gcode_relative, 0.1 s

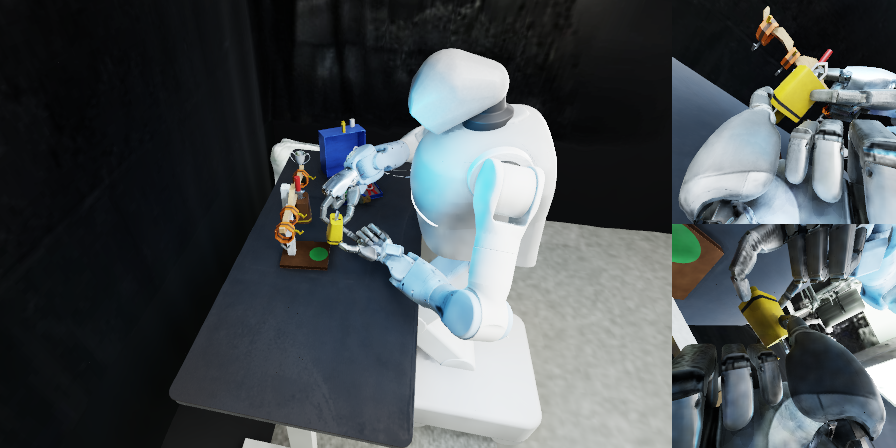R 390 61 189, 0 67 -75, -98 -13 -12, 35, tips -55 -71 199, -53 -116 200, -27 -76 98, -7 -80 92, 11 -87 83. L 366 75 154, 81 9 58, 15 -99 -5, 77, tips -59 54 200, -60 144 200, -22 76 100, -3 78 94, 16 85 83. Camera 309 932 973, 7 -74 -67, -100 -10 0

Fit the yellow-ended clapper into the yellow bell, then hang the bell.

T1 G91 G1 X0.0 Y0.0 Z0.0 A0.0 B0.0 C0.0 S0.0
T2 G91 G1 X1.4 Y0.1 Z-0.1 A0.1 B0.2 C0.3 S79.9
